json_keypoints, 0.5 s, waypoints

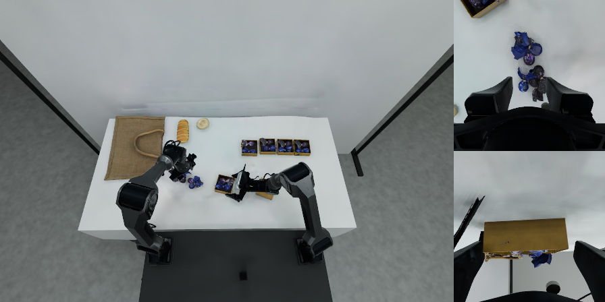R 295 7 37, 23 79 -57, -95 30 4, 99. L 319 216 147, 9 -1 -100, -75 66 -7, 47. Camera -116 29 1141, 48 0 -88, 0 -100 0
{"right": {"points": [267.5, -88.0, 104.5, 351.2, -10.6, 34.3, 238.1, 24.9, 38.8]}, "left": {"points": [308.9, 217.7, 266.8, 294.0, 238.2, 144.8, 344.6, 194.1, 149.7]}}

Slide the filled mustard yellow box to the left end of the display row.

{"right": {"points": [261.7, -65.2, 132.1, 346.1, -8.9, 44.5, 239.3, 43.2, 56.6]}, "left": {"points": [311.2, 268.0, 276.1, 302.2, 294.9, 154.6, 352.9, 249.3, 159.9]}}
